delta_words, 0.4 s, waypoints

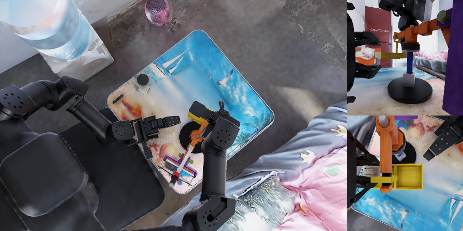R 170 1347 120, -1 100 5, 51 -4 86, 25. L 15 1387 149, 97 1 25, -1 100 0, 50. Camera 1497, 0 99 12, 100 0 0

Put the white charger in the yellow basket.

R down 13 tipaway 0 close 25 L right 0 close 1
